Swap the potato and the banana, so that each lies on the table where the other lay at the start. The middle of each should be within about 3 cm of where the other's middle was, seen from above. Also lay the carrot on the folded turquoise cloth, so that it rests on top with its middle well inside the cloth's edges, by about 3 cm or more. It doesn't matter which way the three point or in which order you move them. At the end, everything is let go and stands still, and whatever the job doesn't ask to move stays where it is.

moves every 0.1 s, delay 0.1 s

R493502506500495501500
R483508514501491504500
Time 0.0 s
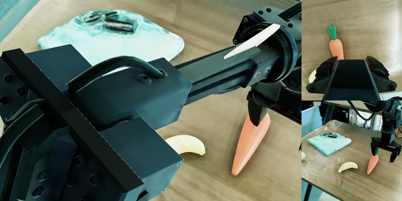C556 R539629326504600498420505559056

R480509517501489504500
R479509518501489503500
R485507513501493502500
R491506507500496502500
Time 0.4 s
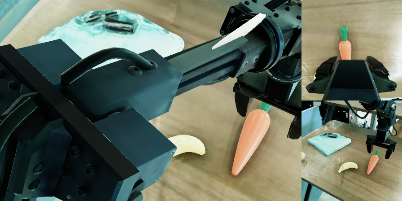C556 R535629331503600500414503551056

R494506503
R495505503
R496504503
R495505503
R496504502
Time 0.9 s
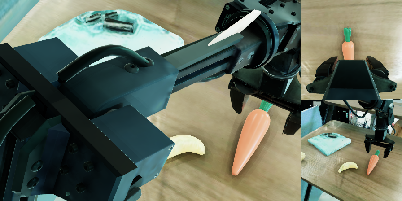C556 R534629332503600500413502550056

R497503502
R499502500
hold
hold
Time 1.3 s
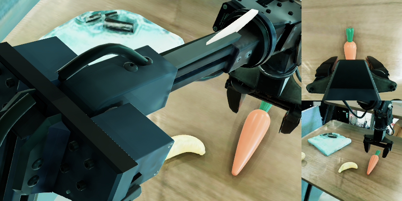C556 R534630332502600500413502549056

hold
R499503499
R499506498
R498506497
R498507497
R498505498
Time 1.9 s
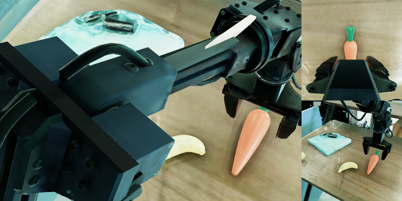C556 R533632331502600500413502549056

R500505499
R501506500
R500507499
R500507499
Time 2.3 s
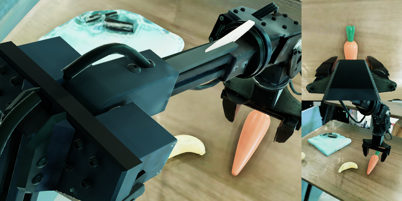C556 R533635331502600500413502549056

R500507499
R500508500
R500508500
R501508500
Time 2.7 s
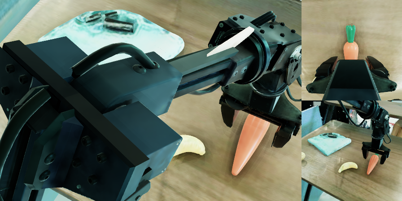C556 R533638331502600500413502549056

R501507500
R500507499
R500507499
R500507499
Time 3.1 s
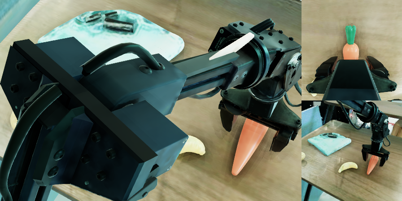C556 R533641331502600500413502549056

R500507500
R501507499
R501507499
R500507500
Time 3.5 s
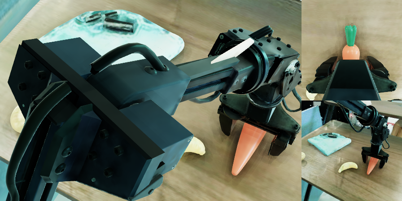C556 R533643331502600500413501548056

R500507499
R500500500
R500500500
hold
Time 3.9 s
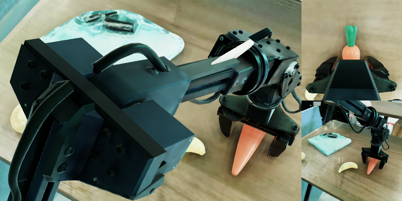C556 R533643331502600500412501548056

hold
R500496500500500500460
R501491500500500500460
R500493499500500500460
R500495500500500500474
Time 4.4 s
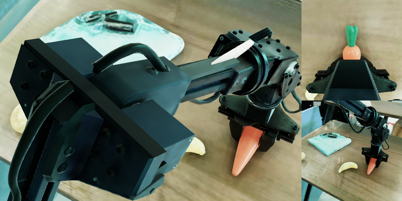C556 R533643331502600501412501548025

R501497500500500500476
R500497499499500500476
R500497499499500500476
R500497499
R500498500
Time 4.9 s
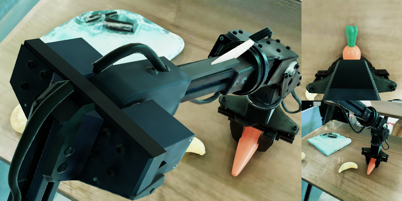C556 R533643331501600500412501548025

hold
hold
hold
hold
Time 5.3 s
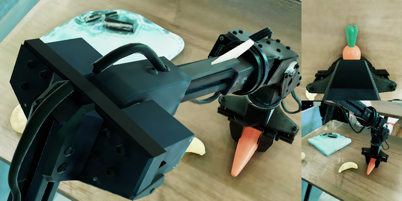C556 R532643331501600500412501548025

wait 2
R500491500
R500482500
R492478508
R483478514
R467485525
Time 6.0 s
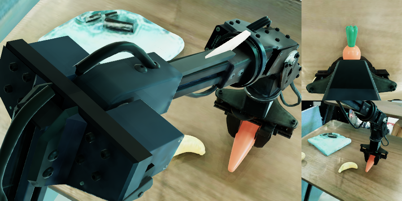C556 R529637332499600498412500548025

R456490534
R449495537
R447498537
R447500537
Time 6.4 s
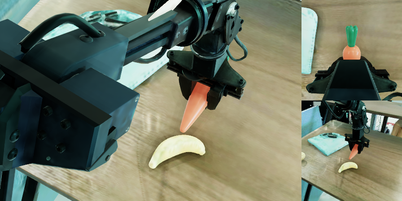C556 R512635345500600498413501548025

R448500538
R449501536
R450504533
R459507527
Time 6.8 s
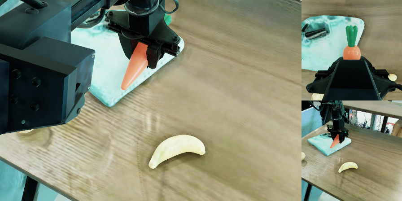C556 R494633360501600500412501548025

R467509523
R480512514
R489515507
R496513503
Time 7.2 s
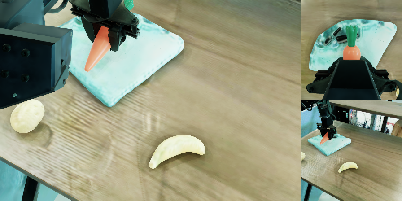C556 R484637365501600498411501546025

R500510502
R502506503
R501504503
R501504502
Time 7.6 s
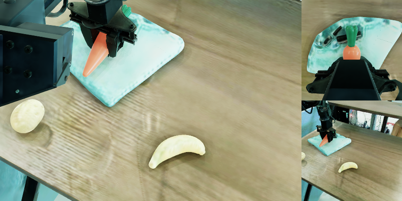C556 R484638365501600498411501546025

R501502503
R501502503
R501502503
R501502501
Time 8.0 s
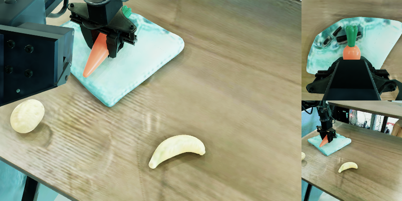C556 R484639366501600498411501546025

hold
hold
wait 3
R500500500501500500532
R500499501501500500532
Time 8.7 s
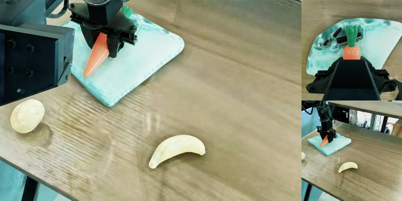C556 R484639366501600500411501546029

R500500500500500500526
R500500499500500501507
hold
hold
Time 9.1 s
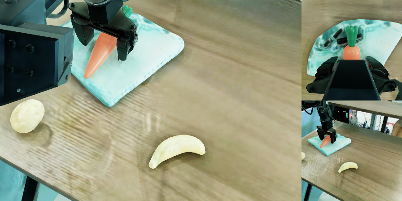C556 R484639366501600500411501546055

hold
R499491500499500500500
R499481499
R497477496
R494475493
R480478481501505499500
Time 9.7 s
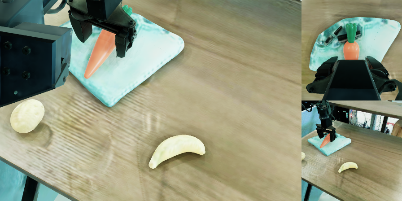C556 R484633366500600500412501547055

R467485469501509499500
R458493461500509500500
R456495461501510500500
R461497465501509500500
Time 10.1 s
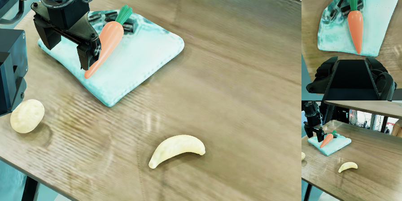C556 R470630352501600499422501562055

R466497470501506500500
R475498478
R482498485
R491499493
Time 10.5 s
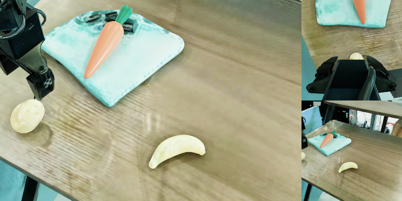C556 R460629344501600499425501566055

R496499497
R498500499
R499501498
hold
hold
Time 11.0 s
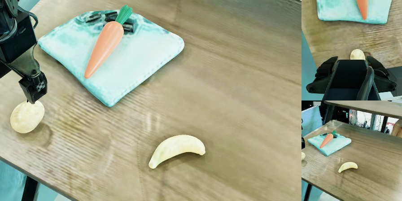C556 R459629343501600500425501566055

hold
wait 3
R500506495
R500512489
R499522490
